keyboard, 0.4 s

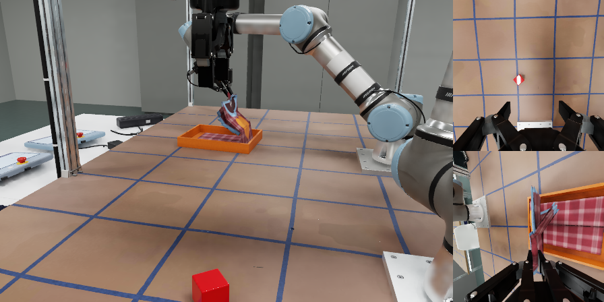R 14 241 1527, 55 82 -17, -78 58 25, 12. L -18 82 597, 0 100 0, 24 0 97, 88. Camera 441, 0 31 95, 100 -1 0

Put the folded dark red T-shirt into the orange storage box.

R> a25 f36 w7 j1 x12
